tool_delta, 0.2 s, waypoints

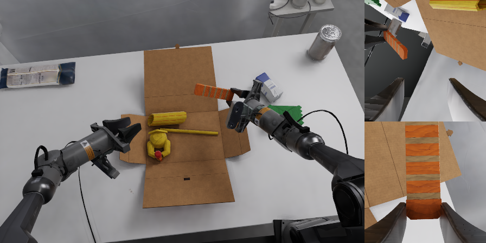R 134 730 431, -48 45 75, 27 -74 62, 33. L -162 685 316, 69 34 63, -72 40 57, 41. Camera 875, -3 90 43, 100 3 0

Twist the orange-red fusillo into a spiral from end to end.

R533493515503515492467 L500500500500500500499
